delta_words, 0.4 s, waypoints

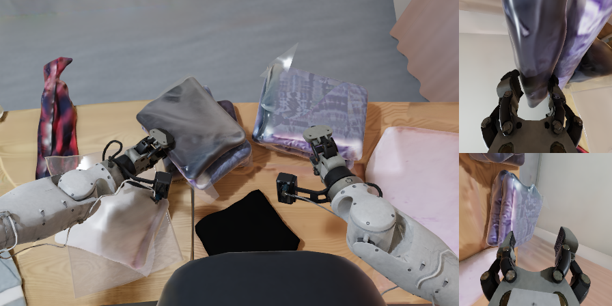R 189 786 268, -26 52 81, -16 -85 50, 84. L -163 892 302, 69 40 61, -21 91 -37, 52. Camera 1051, 0 95 30, 100 0 0

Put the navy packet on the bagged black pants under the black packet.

R right 0 tipaway 0 open 1 L left 35 up 41 near 31 cw 1 open 17
